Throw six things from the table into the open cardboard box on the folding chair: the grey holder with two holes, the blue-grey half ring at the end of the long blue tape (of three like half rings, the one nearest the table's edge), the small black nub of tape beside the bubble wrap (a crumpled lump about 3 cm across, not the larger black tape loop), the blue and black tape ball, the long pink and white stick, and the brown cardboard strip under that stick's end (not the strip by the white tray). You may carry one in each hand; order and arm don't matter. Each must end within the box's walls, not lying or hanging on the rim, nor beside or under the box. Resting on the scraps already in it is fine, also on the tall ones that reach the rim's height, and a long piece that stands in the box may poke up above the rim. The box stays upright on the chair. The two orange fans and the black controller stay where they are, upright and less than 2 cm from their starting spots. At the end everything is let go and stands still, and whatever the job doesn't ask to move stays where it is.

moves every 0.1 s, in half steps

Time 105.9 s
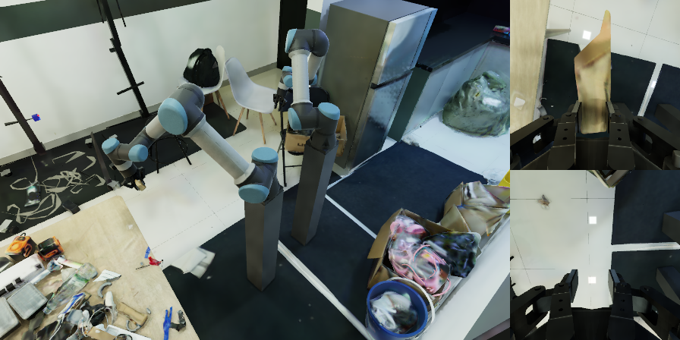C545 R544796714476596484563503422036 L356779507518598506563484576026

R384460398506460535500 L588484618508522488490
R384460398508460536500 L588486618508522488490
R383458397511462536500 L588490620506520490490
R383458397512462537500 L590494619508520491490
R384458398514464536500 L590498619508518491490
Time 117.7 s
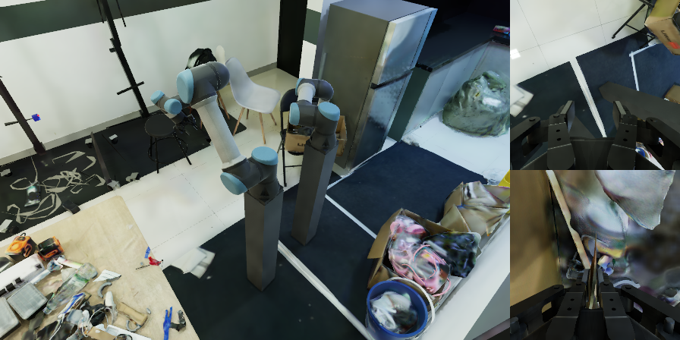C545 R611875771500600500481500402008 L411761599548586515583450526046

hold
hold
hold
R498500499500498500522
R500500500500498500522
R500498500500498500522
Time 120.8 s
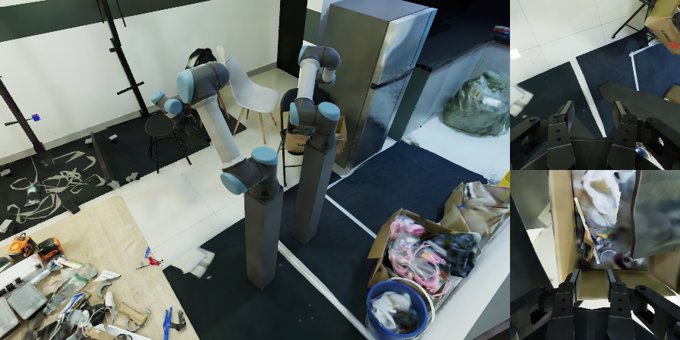C545 R611813771500600501482501402029 L411761599548586515583450526046

hold
hold
hold
hold
hold
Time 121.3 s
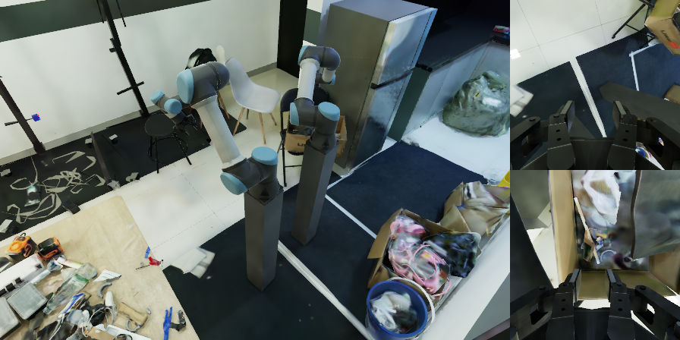C545 R611813771500600501482501402029 L411761599548586515583450526046

done
